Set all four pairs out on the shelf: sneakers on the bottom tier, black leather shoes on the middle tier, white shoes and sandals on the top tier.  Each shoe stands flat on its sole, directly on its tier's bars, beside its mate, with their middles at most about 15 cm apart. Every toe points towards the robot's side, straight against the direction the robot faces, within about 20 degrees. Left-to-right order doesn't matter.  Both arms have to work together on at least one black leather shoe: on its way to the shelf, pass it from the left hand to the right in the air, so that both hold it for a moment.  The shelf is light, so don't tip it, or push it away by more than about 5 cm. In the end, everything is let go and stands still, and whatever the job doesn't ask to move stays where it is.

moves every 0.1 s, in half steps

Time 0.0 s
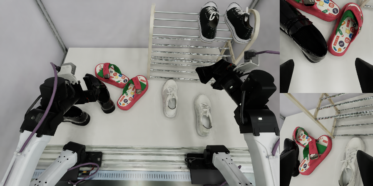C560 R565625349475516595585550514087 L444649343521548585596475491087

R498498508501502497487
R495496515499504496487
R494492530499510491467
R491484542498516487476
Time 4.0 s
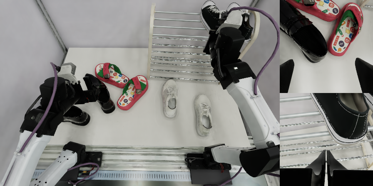C560 R575616383520515597598502479000 L444649343521548585596475491087

R484494465499474496500
R486502468499478496500
R489498469499480496500
R493492478502486496500
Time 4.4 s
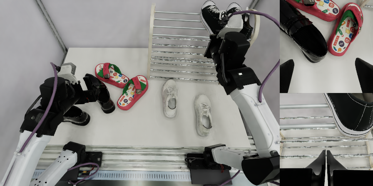C560 R574617380511516598599501488000 L444649343521548585596475491087

R496490479502488496500
R496492479502488496500
R496494476502488496500
R497492473502488496500
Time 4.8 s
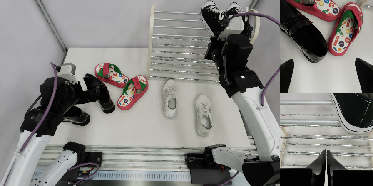C560 R572618378506516598600501493000 L444649343521548585596475491087

R498490479502490496500
R500490486502494496500
R502494492502496496500
R503494493
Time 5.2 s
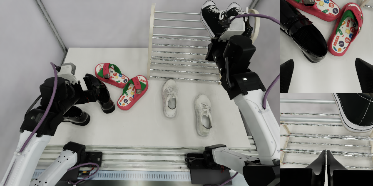C560 R572617376503516599600502496000 L444649343521548585596475491087

R503494493
R503492493
R503492493
R503492493
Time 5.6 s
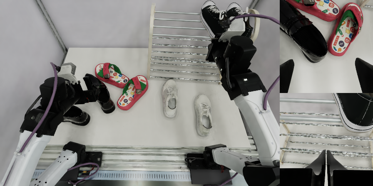C560 R572617376503515599600500497000 L444649343521548585596475491087

R502496496
hold
hold
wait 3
R501512494497500499514
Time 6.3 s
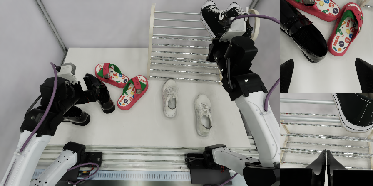C560 R572616375503515599600500497000 L444649343521548585596475491087

R505520485494500502510
R507538471489502502524
R510546457487502502513
R511558445482502502529
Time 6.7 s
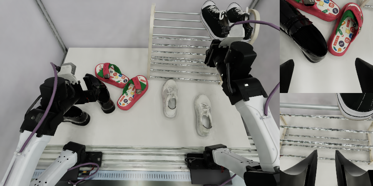C560 R573622371503520598600499497027 L444649343521548585596475491087

R514568441479504504520
R514564448480504506514
R512570449479504504516
R511572447477504505516
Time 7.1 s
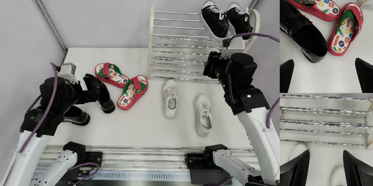C560 R576630363504527596600498496047 L444649343521548585596475491087

R509578441476504506512
R508556457483504507500
R508556457483504507507
R508562454481504508507
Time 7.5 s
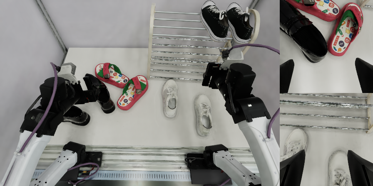C560 R577640355505536593600498495062 L444649343521548585596475491087

R510576446477506505505
R508558457482506505500
R506558455482506505500
R506562455480506506500
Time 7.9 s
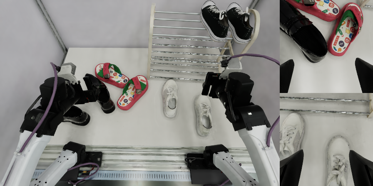C560 R579649348506544590600499494065 L444649343521548585596475491087

R509580444476506506500
R508558457480506506500
R508560457480506506500
R506562455480506506500
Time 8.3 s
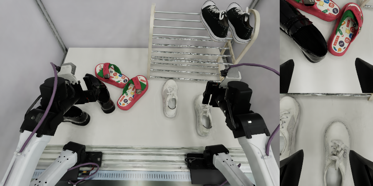C560 R580657340507550586600499492065 L444649343521548585596475491087

R508582447474506505500
R505564456479506504500
R505562456479506504500
R506562458480506506500
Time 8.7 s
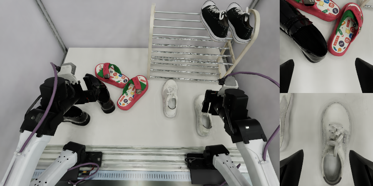C560 R582667334508558581600499491065 L444649343521548585596475491087

R506568455477506505500
R503552465482506505500
R501542473486506504500
R500538478489506505500
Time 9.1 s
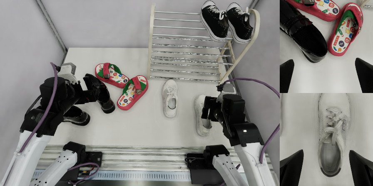C560 R583675329509564576599499489065 L444649343521548585596475491087

R500540478489504505500
R500536481491504504500
R500528486492504503500
R500524488494504502500
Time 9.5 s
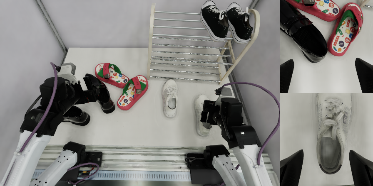C560 R583680327509567574599499489065 L444649343521548585596475491087

R499522491495504503500
R498524494495504503500
R499522496495504503500
R498518497
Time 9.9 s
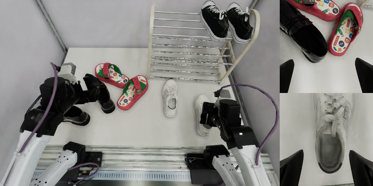C560 R583683325509569572599498489065 L444649343521548585596475491087

R497510499
R498504501
R498500504
R498498504
R498500504
R498500504
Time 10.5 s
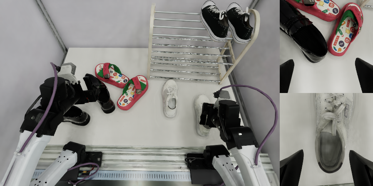C560 R583684325509570571599499488065 L444649343521548585596475491087

R498500504
R498498504
hold
hold
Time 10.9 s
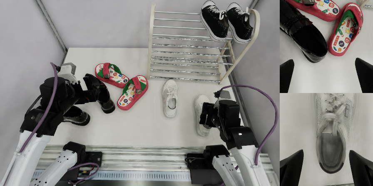C560 R583684325509569572599500487065 L444649343521548585596475491087

hold
hold
hold
hold
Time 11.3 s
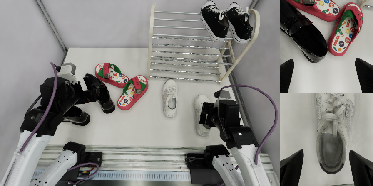C560 R583684325509570571599500487065 L444649343521548585596475491087

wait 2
R499506503497500499500
R498512504491500501500
R493524507484500501490
R489532509478500503490
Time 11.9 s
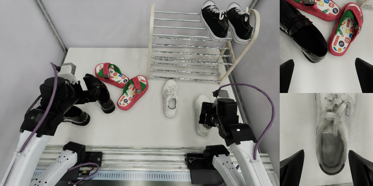C560 R582687326509574567599500487059 L444649343521548585596475491087

R486538512474498505485
R487540513474500505492
R488544515480500506492
R487546516483500507500
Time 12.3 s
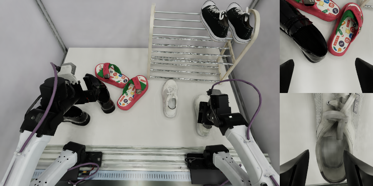C560 R581695327509584553599498487047 L444649343521548585596475491087

R489546517490498507500 L504500499504506502500
R492554513494498506500 L509500499508510504500
R493550507497498507500 L512500497512518507500
R493544507 L519500497517524508500
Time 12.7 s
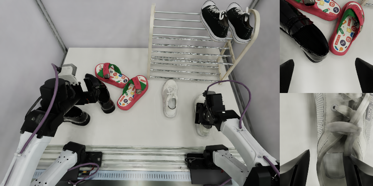C560 R581704328508588548599498487046 L444650343522547586597477488087

R495520511505498504460 L528496499524532511500
R496510508505498504460 L535494499528538513500
R496502505502498503466 L539492498532542515500
R500502500501500502495 L542490499535546517500
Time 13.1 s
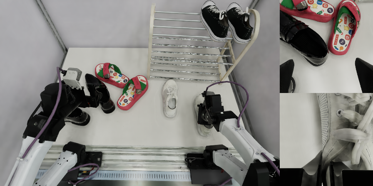C560 R580706329507587549599499487006 L447651342531541586595485472087

R499502498501500502495 L546488496538548518500
R499502498501500502495 L549488494541550519500
R499488498 L551486493544550519500
R498476501 L552486492544550519500
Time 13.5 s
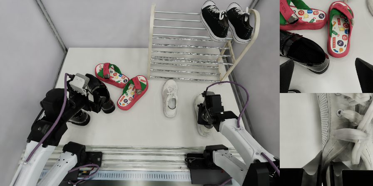C560 R580706329507587549599499487006 L452652341545532583588500453087

R498454501498500501495 L553484489544550519500
R498432501497500502495 L553486489544550519500
R494408499495492503495 L552486488545550518500
R491392504495486503495 L552488485545550518500
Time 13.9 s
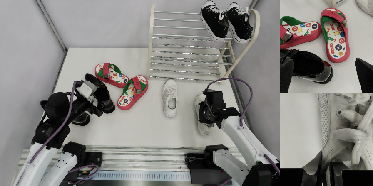C560 R580700329505589546599500488006 L458653340559523577576517437087

R482394495496470505495 L552488480545548518500
R475400483496458505495 L552488480545548518500
R470414472498448504495 L552492478545548518500
R466416467501442504495 L550494477545548518500
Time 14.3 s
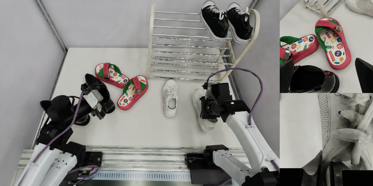C560 R577688328496589544600503504006 L464654338571517568560535428087

R465418468503438505495 L550498474545548518500
R461418470506436506495 L550496474547548517500
R460426471507434507495 L549498473547548517500
R460430471507434507495 L548500471547548517500
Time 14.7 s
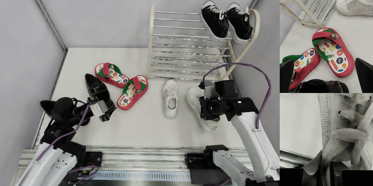C560 R573679324483589542596505529006 L469656335582513556541554427087

R460434471508434509495 L550504470547548517500
R459436474509434511495 L550510470544548516500
R457440475509434511495 L548514468544548516500
R454444478510432512495 L546516468543548515500
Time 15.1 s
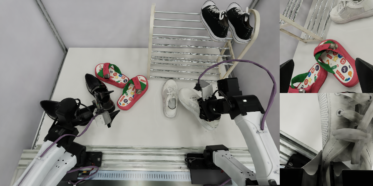C560 R569674322471588537586507551006 L475657333590511543524569431087

R452448479510432512495 L546516465545548514500
R454452480509432513495 L547518462545548514500
R451456480510432515495 L546520460544548512500
R449458481511430517495 L543520460544548509500
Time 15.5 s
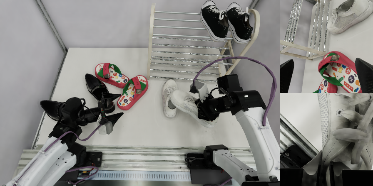C560 R565670320459587528567508574006 L481660329596512525504583445087

R448464479511430517495 L543522460543548508500
R448466479509430518495 L541522456545548506500
R446470480510432519495 L541522454544548505500
R446474480509432521495 L539522453545548504500
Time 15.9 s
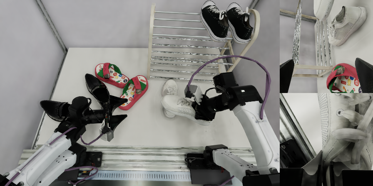C560 R560670319450585516543508590006 L486663325599513508491592463087

R446482483510432522495 L537524451543548500500
R445486486510432522495 L535526451542546499500
R445494489511436524495 L529524452537542497500
R446498487509442525495 L524518456533538495500
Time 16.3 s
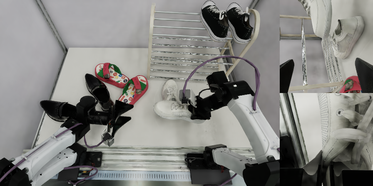C560 R556672319444583503516507598006 L491668321599515493484597483087

R454496485507452522495 L516510463526530495500
R459498484504460521495 L514508467518526495500
R462500482502466521495 L511508469512522497500
R464502481502470521495 L509508470509520496500
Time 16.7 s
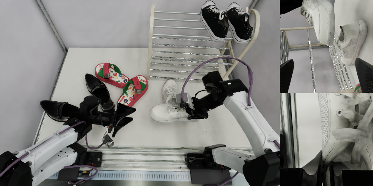C560 R553674319442582497501504600006 L493669319598516487484598494087

R465500483499474520495 L509508473505518497500
R466498481499476520495 L505506475502516496500
R465498483499478520495 L503504476499512498500
R465498480498480518495 L503504479496512498500
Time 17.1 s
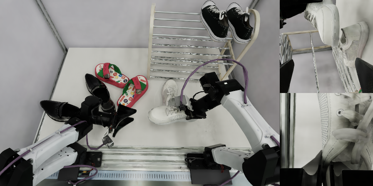C560 R552677320441581493492502600006 L493669318598516484484599499087

R470492479496484519495 L503504479494510499500
R472486480495488518495 L503506479494510499500
R475484480495490518495 L502504482494508499500
R474484479494492516495 L500506486496506501500
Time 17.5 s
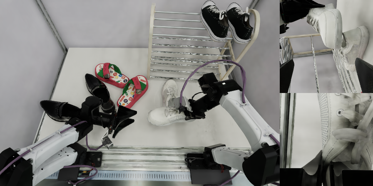C560 R551678320441580491487501599006 L494669316597515481485599499087

R475484480494494516495 L500504493
R478484481493494514495 L499502498
R482486483494496513495 L499504498
R486488485494498509495 L500504500
